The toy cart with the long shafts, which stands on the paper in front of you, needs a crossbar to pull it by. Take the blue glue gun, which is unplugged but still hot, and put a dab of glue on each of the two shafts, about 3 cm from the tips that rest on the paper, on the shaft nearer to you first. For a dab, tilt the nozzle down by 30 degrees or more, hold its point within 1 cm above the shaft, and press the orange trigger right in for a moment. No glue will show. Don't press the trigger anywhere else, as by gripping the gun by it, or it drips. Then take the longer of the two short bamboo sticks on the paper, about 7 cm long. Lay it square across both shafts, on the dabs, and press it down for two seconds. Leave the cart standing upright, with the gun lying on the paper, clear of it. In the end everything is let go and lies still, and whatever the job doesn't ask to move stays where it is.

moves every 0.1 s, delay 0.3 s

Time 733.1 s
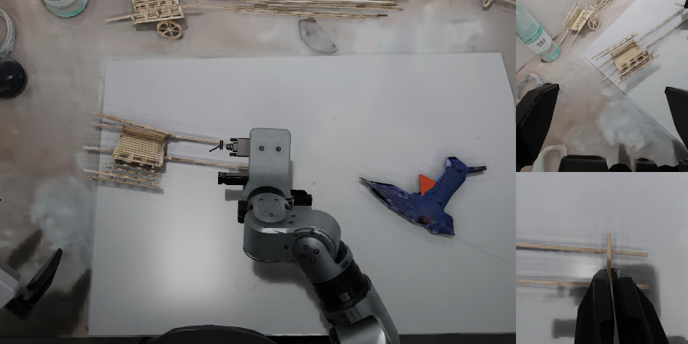C581 R513711284501581558600503494003e542682231 L445672265545550574569534436081e438673187

R502500505501504501499e494501498
R501500504501504501499
R501500503
R499499502
R498498501
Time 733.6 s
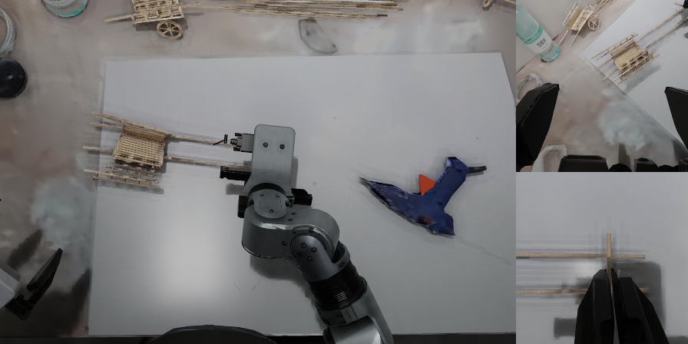C581 R513712285503582558599504489003e540682230 L445672265545550574569534436081e438673187

R498498501
R498498501
R498498501
R498498501
R498498501
R499499501
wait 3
R500501500
R501503500
R502505500499499500499
R502506500
R502507499
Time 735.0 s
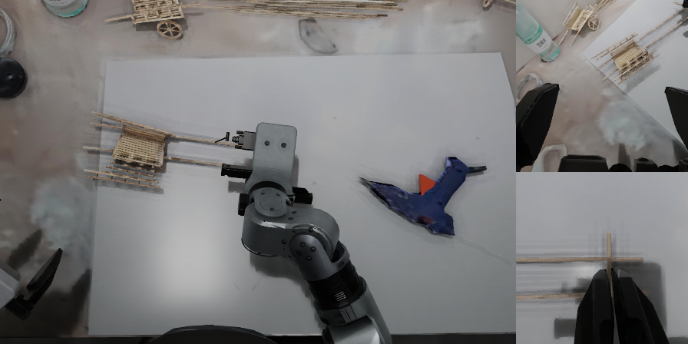C581 R513712286503581558599505487003e540682230 L445672265545550574569534436081e438673187

R501505499
R501505499
R502506499
R502507499
R502507498
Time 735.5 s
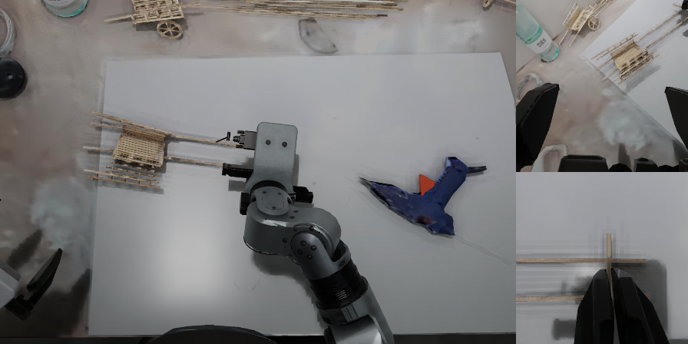C581 R514713286502581558599506488003e541682230 L445672265545550574569534436081e438673187

R502507497
R501506496
R502506496
R502505497
R501504498
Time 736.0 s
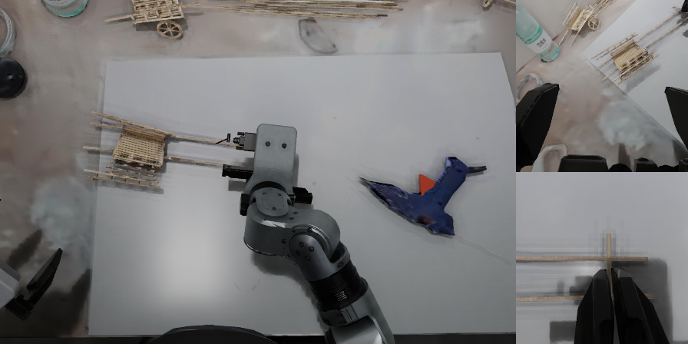C581 R514715286502581558599506488003e541683230 L445672265545550574569534436081e438673187

R501504498
R502504497
R502504497
R501504497
R501503498
R501504497
R501503497
R501503498
R501503498
R501503498
R501503497
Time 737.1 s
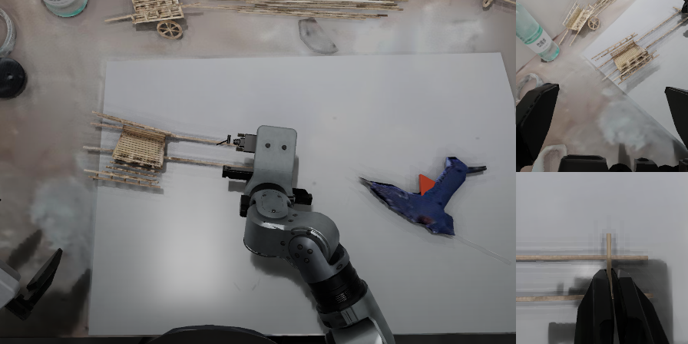C581 R514715286502581559599506488003e541683229 L445672265545550574569534436081e438673187

R501503498
R501503498
R501503497
R501503498
R501503498
R501503497
R501503497
R501503498
R501503498
R501503497
R501503498
R501503498
R501503498
R501503497
R501503498
R500502499
R500501500
R500501500499499499519
R501501499499499499519
R500500500499500500513
R499498501
R500498501
R500497501
R498497501
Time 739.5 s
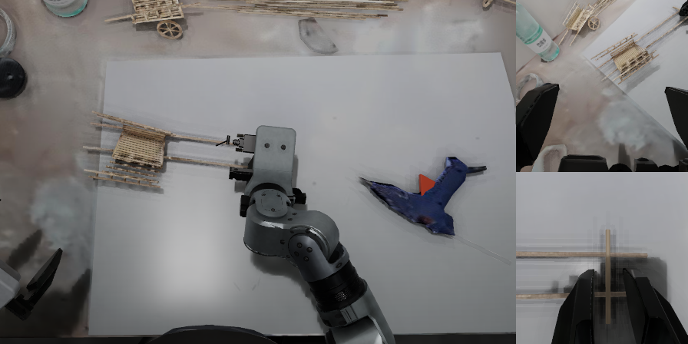C581 R514716286503582557599504489020e541683230 L445672265545550574569534436081e438673187

R498489500501500501500
R499481499502500500500
R499473495504500500527
R499470491507499500527
R499468486510499500540
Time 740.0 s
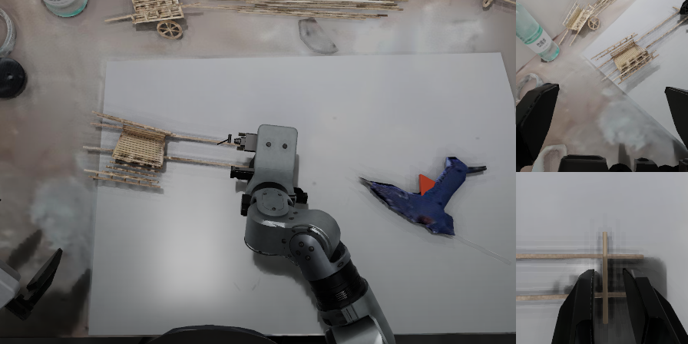C581 R514714286504582558599504488020e541683230 L445672265545550574569534436081e438673187

R500467483511499500537
R498477488508499500525e493505487
R497489494504499500507e492503492
R499498498
R503501500
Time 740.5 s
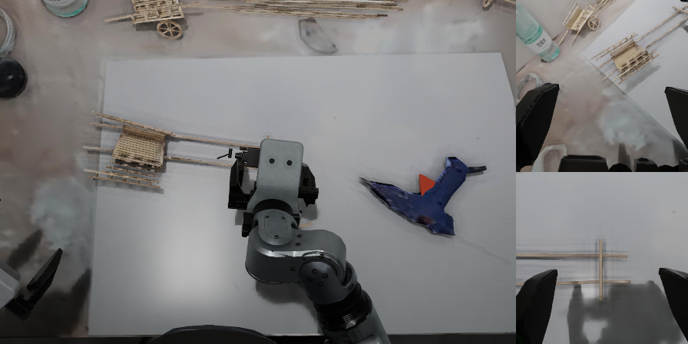C581 R514701281504573568599505489081e541684226 L445672265545550574569534436081e438673187

R501501499
R501502499
hold
hold
hold
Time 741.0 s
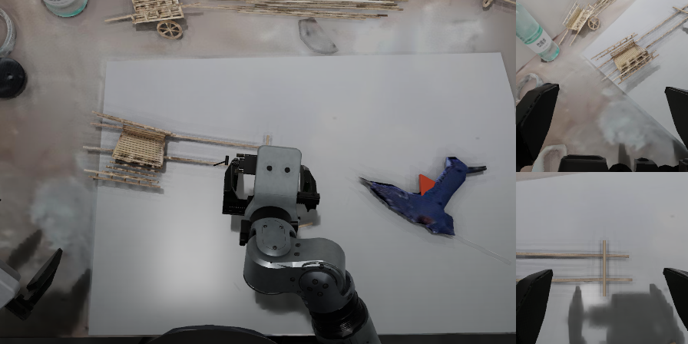C581 R514700281504573569599505490081e539684225 L445672265545550574569534436081e438673187

hold
hold
hold
hold
hold
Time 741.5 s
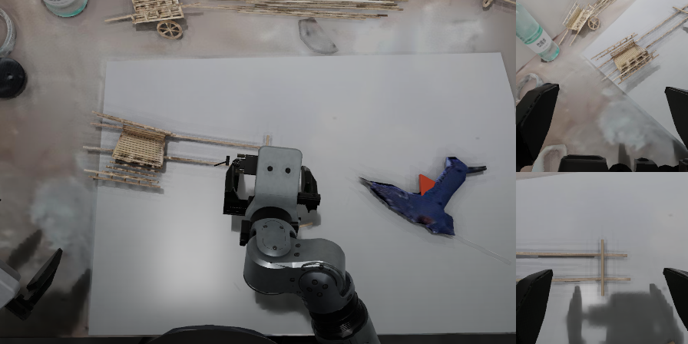C581 R514700281504573569599504489081e539684225 L445672265545550574569534436081e438673187

hold
hold
hold
hold
hold
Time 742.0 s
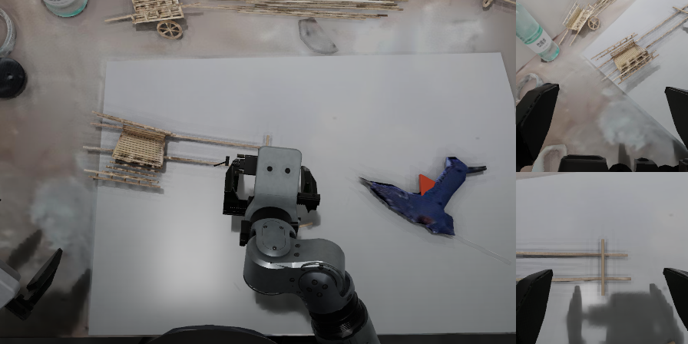C581 R514700281504573569599504489081e539685225 L445672265545550574569534436081e438673187

hold
hold
hold
hold
hold
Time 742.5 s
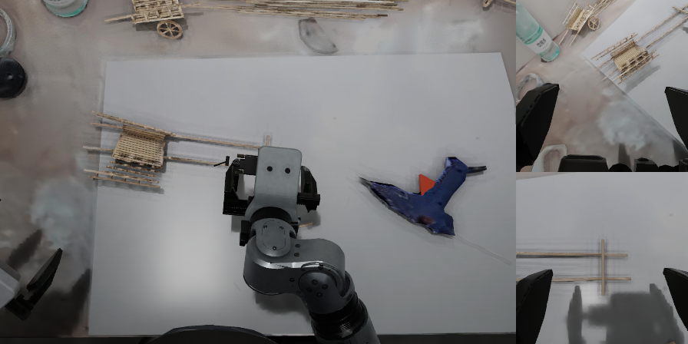C581 R514700281504573569599504489081e539685225 L445672265545550574569534436081e438673187

done
